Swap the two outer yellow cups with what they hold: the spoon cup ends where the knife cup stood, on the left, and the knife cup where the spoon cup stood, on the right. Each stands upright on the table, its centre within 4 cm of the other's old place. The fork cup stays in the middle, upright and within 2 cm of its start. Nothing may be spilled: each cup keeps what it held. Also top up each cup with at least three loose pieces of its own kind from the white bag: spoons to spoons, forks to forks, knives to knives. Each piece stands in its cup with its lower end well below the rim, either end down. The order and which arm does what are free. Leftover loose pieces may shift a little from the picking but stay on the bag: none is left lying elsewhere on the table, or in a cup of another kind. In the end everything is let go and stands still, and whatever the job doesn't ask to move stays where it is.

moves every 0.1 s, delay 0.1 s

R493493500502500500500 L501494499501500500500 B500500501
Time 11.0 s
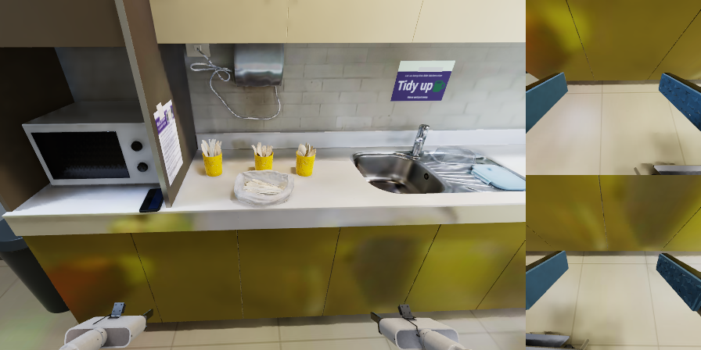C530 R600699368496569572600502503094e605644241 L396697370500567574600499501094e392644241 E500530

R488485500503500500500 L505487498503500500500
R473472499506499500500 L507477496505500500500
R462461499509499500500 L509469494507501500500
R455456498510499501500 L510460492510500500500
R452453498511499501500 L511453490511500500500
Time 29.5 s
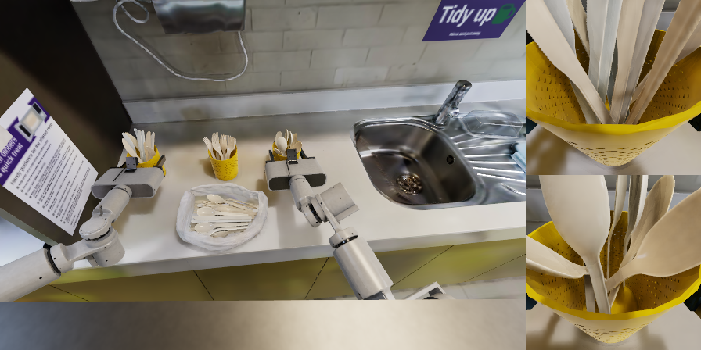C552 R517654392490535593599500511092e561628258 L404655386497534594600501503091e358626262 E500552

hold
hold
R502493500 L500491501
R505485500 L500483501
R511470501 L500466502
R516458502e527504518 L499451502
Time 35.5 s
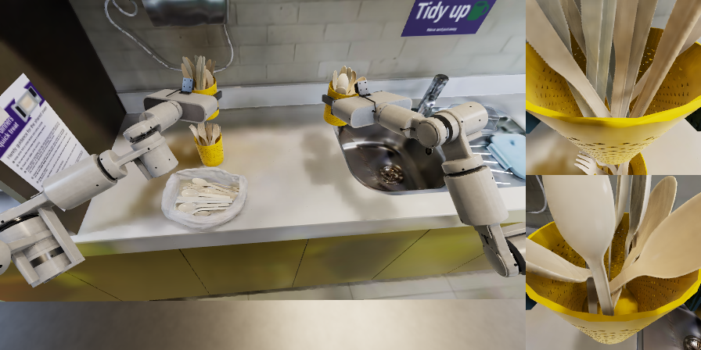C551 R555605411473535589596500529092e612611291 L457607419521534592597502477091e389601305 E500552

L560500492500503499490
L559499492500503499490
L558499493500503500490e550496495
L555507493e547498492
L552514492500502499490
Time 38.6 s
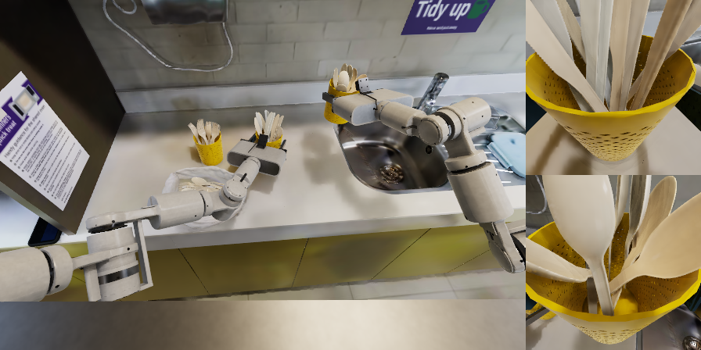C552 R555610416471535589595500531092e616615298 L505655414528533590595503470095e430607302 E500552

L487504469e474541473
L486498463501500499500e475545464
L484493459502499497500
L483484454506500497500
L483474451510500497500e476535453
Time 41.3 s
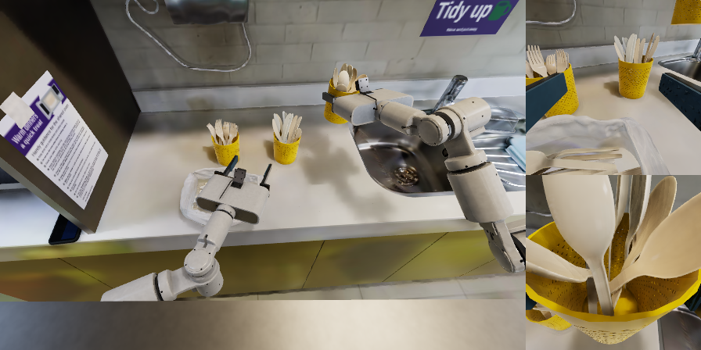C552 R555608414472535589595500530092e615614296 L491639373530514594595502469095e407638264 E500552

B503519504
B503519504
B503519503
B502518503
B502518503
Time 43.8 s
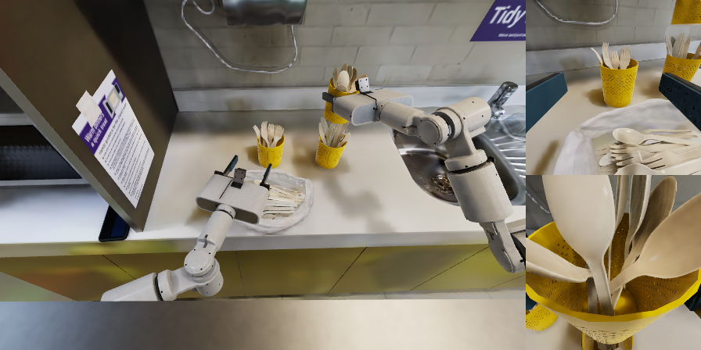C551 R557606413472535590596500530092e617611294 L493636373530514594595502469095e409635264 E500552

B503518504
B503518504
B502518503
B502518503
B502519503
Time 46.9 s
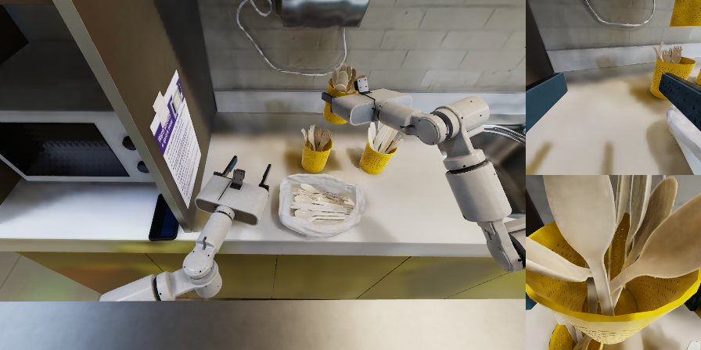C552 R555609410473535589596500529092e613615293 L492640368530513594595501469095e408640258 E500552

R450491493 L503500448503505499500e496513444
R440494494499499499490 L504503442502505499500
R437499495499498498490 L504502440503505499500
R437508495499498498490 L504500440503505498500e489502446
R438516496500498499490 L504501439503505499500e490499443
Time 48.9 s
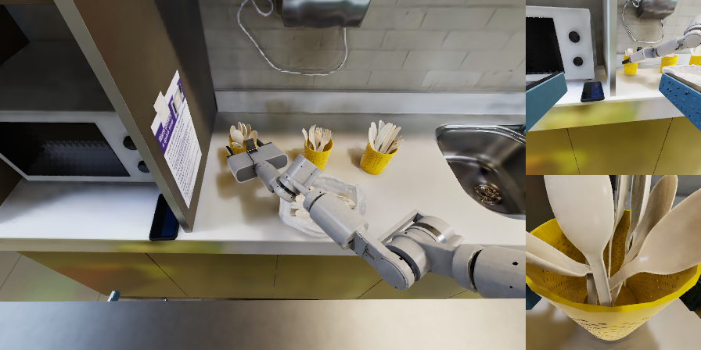C552 R482655403462535585591499541092e558611285 L436639279512500599599501488095e365617182 E500552

R499502500 L484501493500497500500
L493501497
L498501499
hold
hold
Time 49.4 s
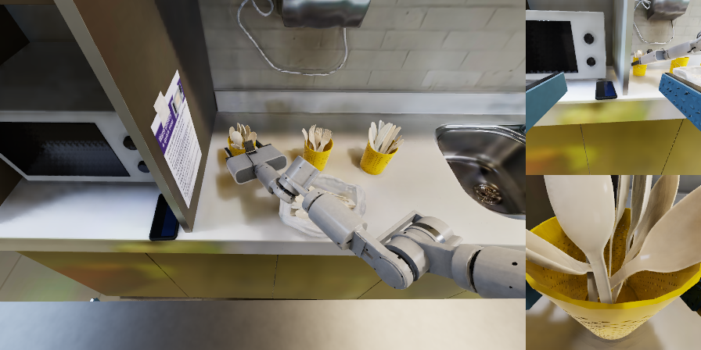C552 R481656402461535585591500542094e558612285 L429639277508499600600501492095e362614181 E500552

hold
R504501492
R507501485
R511504477
R513502472
R516503469497498496500
R518500468495496493500
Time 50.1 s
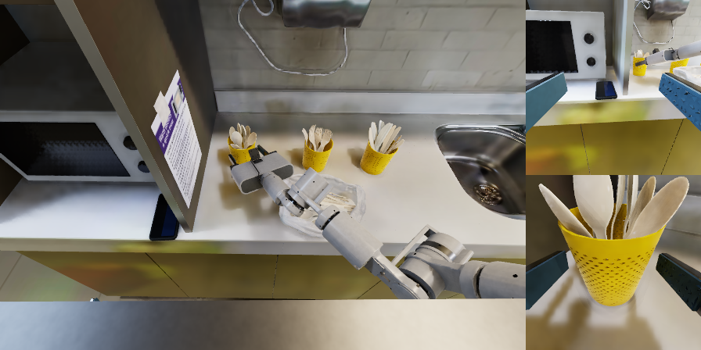C552 R485656392460536584590499543094e569621280 L429639276508499600600501492095e362614181 E500552

R525496470490493486500
R530490472486490481500e542483536
R532488476485489480500
R533488480484489480500
R533488482484488482500
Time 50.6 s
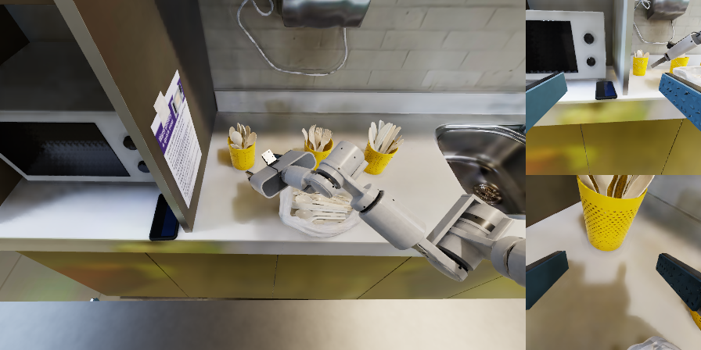C552 R500652376464566566579484560094e588617292 L429639276508499600600501492095e362614181 E500552

R531489482484486483500
R533491483484485484500
R533492483484484485500
R535494482484483486500
R536495481485482487500
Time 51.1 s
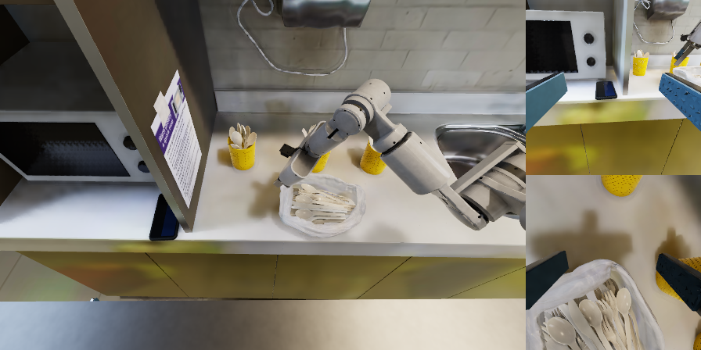C552 R518648366475591532551484585094e594598307 L429639276508499600600501492095e362614181 E500552

R539498480486482488500
R541498479487481489500
R538497482491485491500
R534498485493490493500
R524499490496494496500
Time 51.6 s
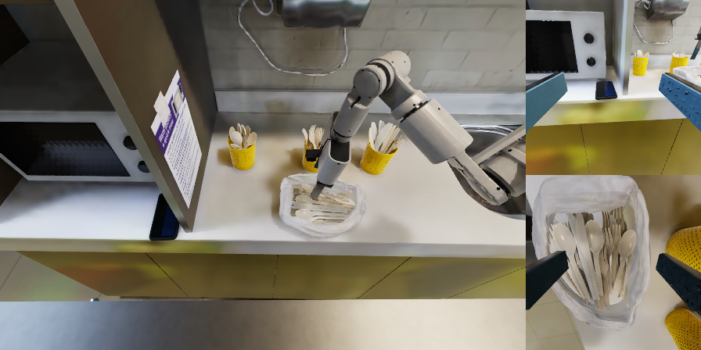C552 R539646356489599504519498598094e598587312 L429639276508499600600501492095e362614181 E500552

R514498495499498498500
R507499498
R502500500
hold
hold
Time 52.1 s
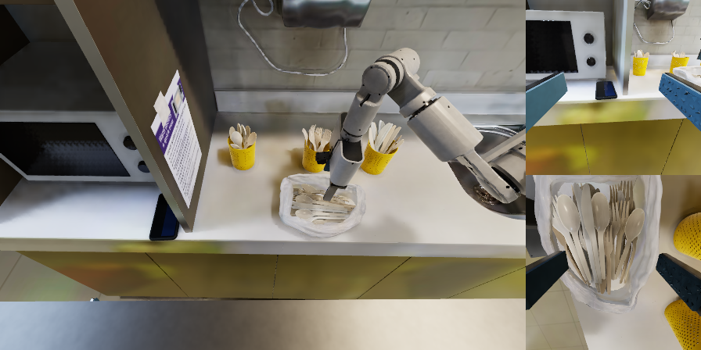C552 R545646353492600501515500599094e601587312 L429639276508499600600501492095e362614181 E500552

R496505494499499501495
R493509489499498501495
R489514482500497502488
R486517477500496503490
R490513482500497502492
R494508489500499501495
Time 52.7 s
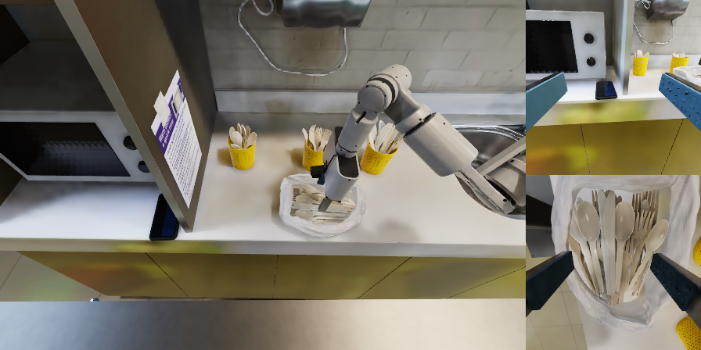C552 R540651345489599500510501600080e602592310 L429639276508499600600501492095e362614181 E500552

R497504495
hold
hold
hold
R503504507498503501487
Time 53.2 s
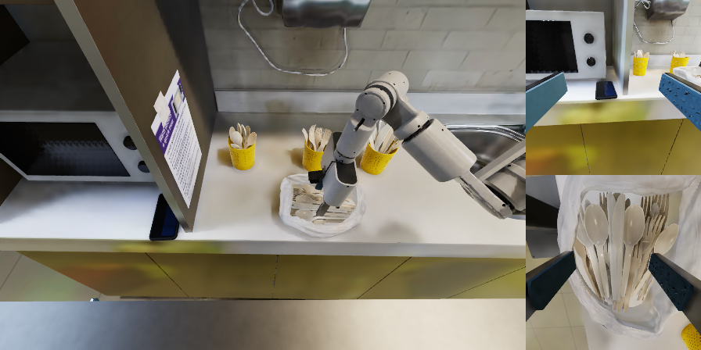C552 R539652343489599500509501600078e602594309 L429639276508499600600501492095e362614181 E500552

R505508514496506502487
R508511521495509503474
R509512525494511503478
R510513526493512503467
R509512526493512504476
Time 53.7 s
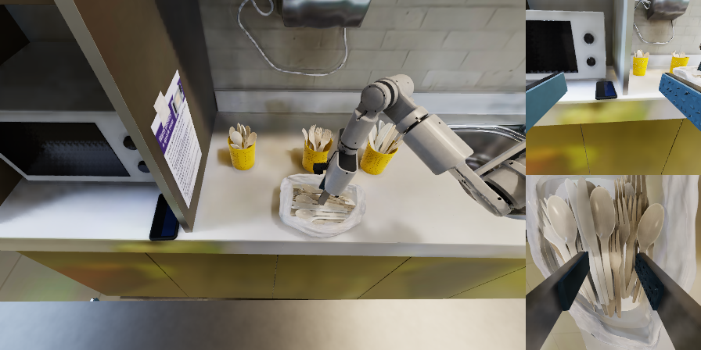C552 R543658353484598493524511596043e601593310 L429639276508499600600501492095e362614181 E500552

R506513519495509503477
R503515513497506501487
R500514506499503501494
R498512501
R499510499
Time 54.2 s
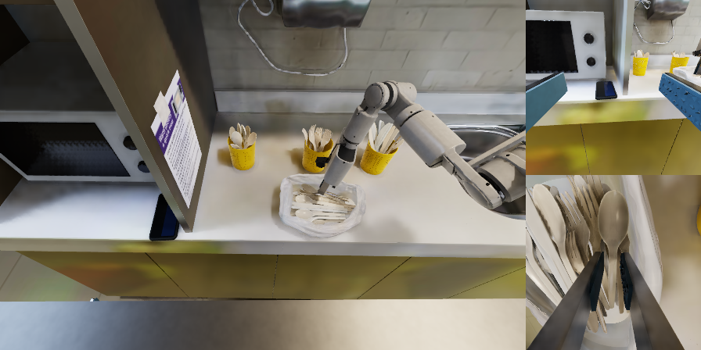C552 R545665361479597489535518592016e597590311 L429639276508499600600501492095e362614181 E500552

R499508499
R499507500
R499506500
R500504500500500500494
R500503500500500499494
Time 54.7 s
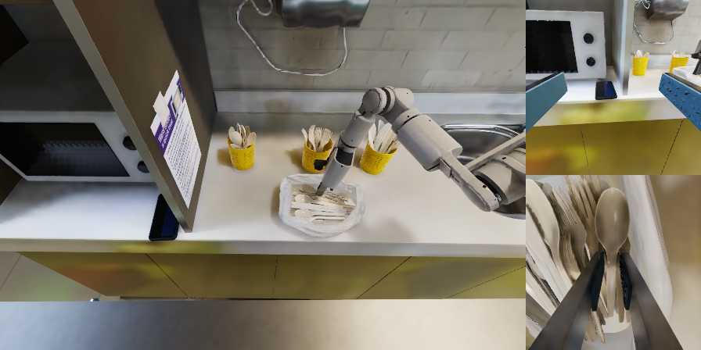C552 R544667361478597489535518592015e596591311 L429639276508499600600501492095e362614181 E500552

R501503499500500499495
hold
R500494498
R499487496
R498481495
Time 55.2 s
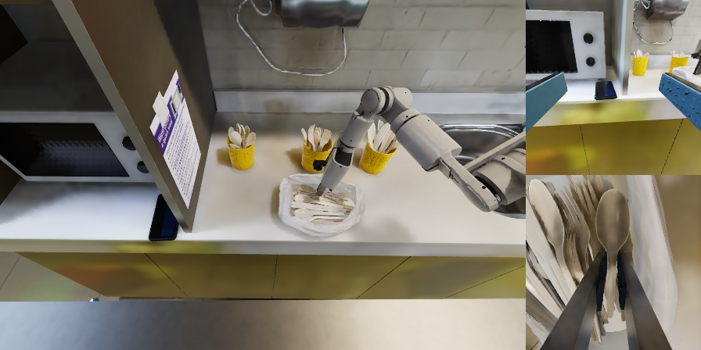C552 R544666360479597489535518592010e596591311 L429639276508499600600501492095e362614181 E500552

R498478494
R499481497
R500485500
R500492500
hold
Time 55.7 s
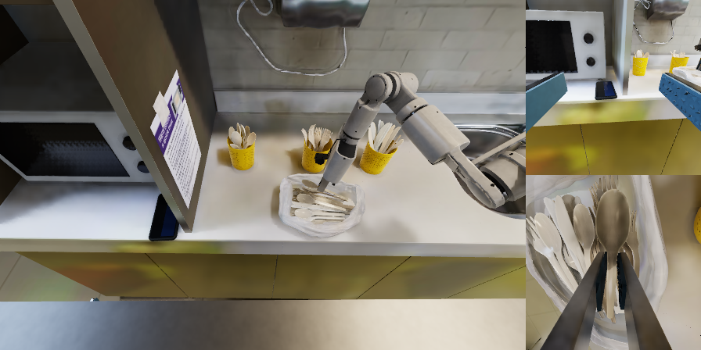C552 R543657358479597489535517592010e598589311 L429639276508499600600501492095e362614181 E500552

hold
hold
hold
R499492501501501502495
R499484501503503503495
R491472507509509504495
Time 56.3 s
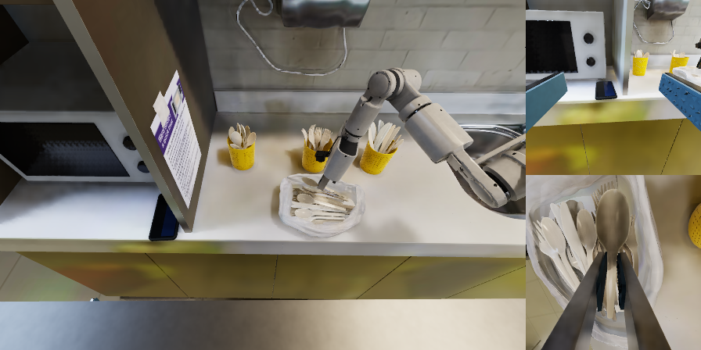C552 R543654359477597491536517592010e600589311 L429639276508499600600501492095e362614181 E500552

R483463513513515506506
R475467518517517508500
R469473521520518508500
R464477522521516508500
R462479523522515509500
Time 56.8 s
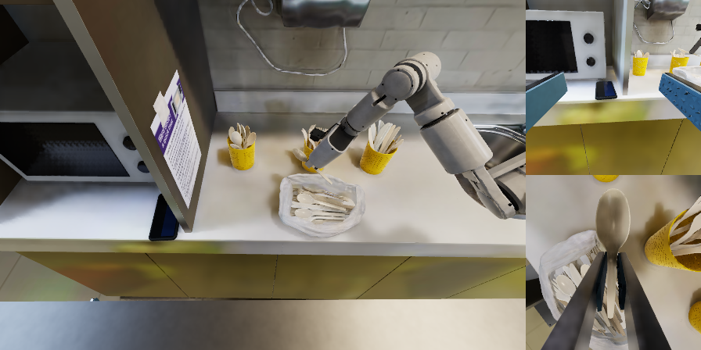C552 R531637368468590528562498578010e604596308 L429639276508499600600501492095e362614181 E500552

R460480522523513511500
R459481522523511511500
R458483521523510513500
R458483520523508514500e475535474
R459485519523506515500
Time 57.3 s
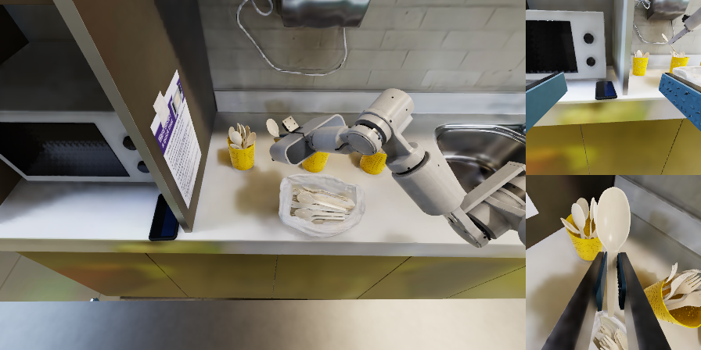C552 R509626381463560571581484556010e595609300 L429639276508499600600501492095e362614181 E500552

R459486518522505517500
R462490517521504518500
R465493516520503518500
R472502514515502515500
R478509512512502512500
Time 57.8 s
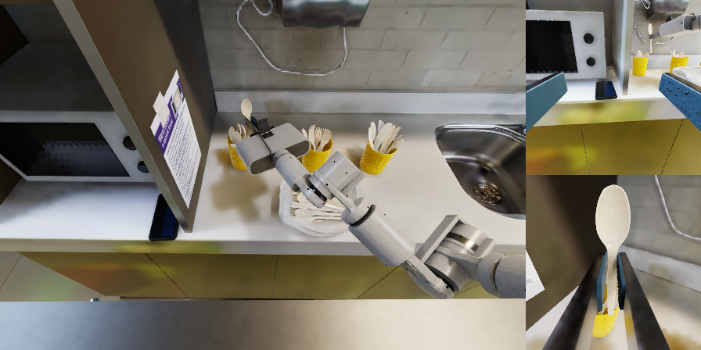C552 R489619391457513590590494544009e579624282 L429639276508499600600501492095e362614181 E500552

R488519507504501505500
R494527502497500499506
R499527503496501498500
R498529502495500497506
R497529501494499498500e502497508
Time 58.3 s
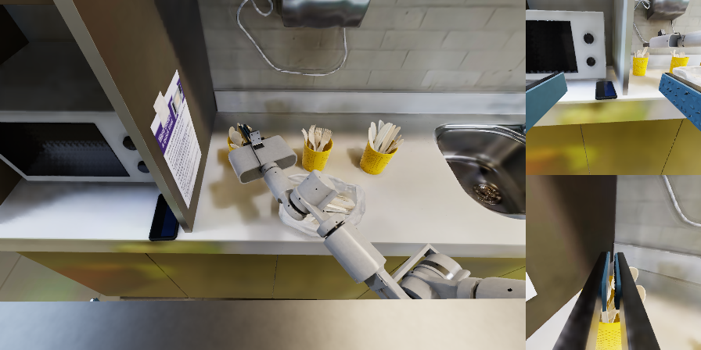C552 R484631394458509591591498542004e565625272 L429639276508499600600501492095e362614181 E500552

R499528502494500498506
R500522502496500498500
R499514501498500499506
R499507500
Re503499505
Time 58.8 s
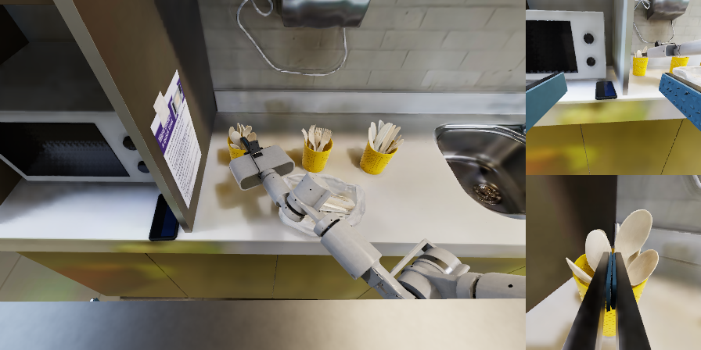C552 R484642395459517590591498542000e565624274 L429639276508499600600501492095e362614181 E500552

Re505499505
hold
hold
hold
hold
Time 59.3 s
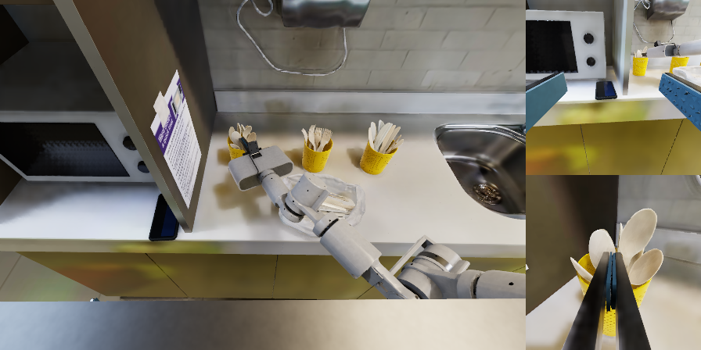C552 R483642395459517589591499542000e566624275 L429639276508499600600501492095e362614181 E500552

hold
R503499493500500500490
R507497485
R516498472496498494500
R523498462492495488500
R528501465487494482514
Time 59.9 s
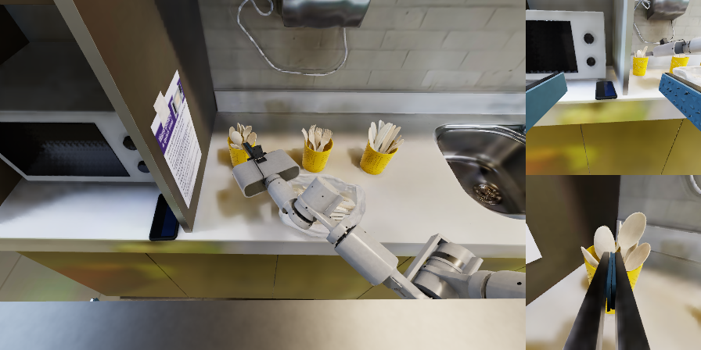C552 R488641385458523588589494544000e576626277 L429639276508499600600501492095e362614181 E500552

R533503471484494478512
R532502476483492479525
R532503481483491479518
R531503484483490480525
R531503485481489481517
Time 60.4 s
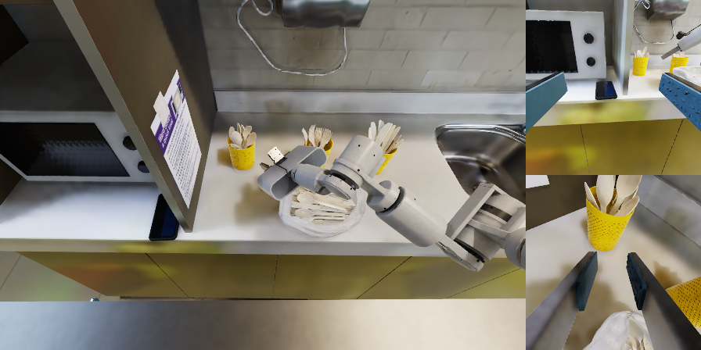C552 R504643371463564568574476562035e595614295 L429639276508499600600501492095e362614181 E500552

R532502486481487482524
R532501486481486484516
R534502485481485485524
R534501485482483486517
R536501484483482487522
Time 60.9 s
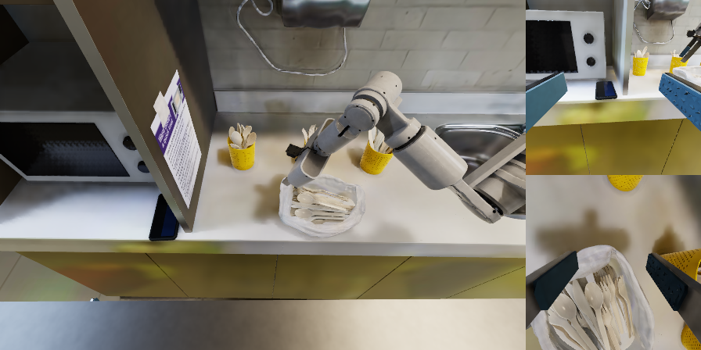C552 R523645363476592530545483588076e598595308 L429639276508499600600501492095e362614181 E500552

R538500483484482488514
R538501484487485490506
R535501486490488492500
R525501490494493494500
R516501494498498497500
